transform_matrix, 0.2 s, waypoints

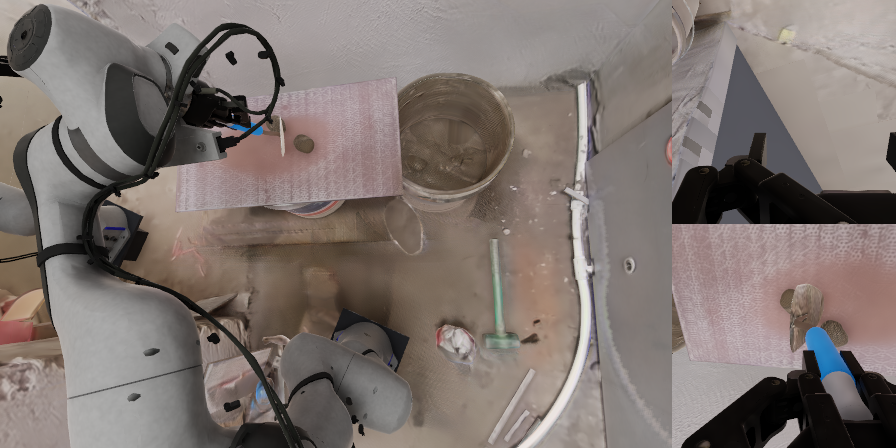R 368 -130 591, 22 -6 -97, -39 91 -14, 23. L 350 529 515, 48 -1 -88, 0 100 -1, 89. Camera 216 -520 1168, 7 24 -97, 38 -90 -20
right matrix: -0.896 -0.386 0.220 0.368 -0.407 0.911 -0.061 -0.130 -0.176 -0.144 -0.974 0.591; gripper: 0.023
left matrix: -0.878 0.003 0.479 0.350 -0.001 1.000 -0.009 0.529 -0.479 -0.008 -0.878 0.515; gripper: 0.089

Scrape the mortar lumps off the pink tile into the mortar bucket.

right matrix: -0.889 -0.392 0.237 0.369 -0.410 0.912 -0.031 -0.141 -0.203 -0.125 -0.971 0.575; gripper: 0.000
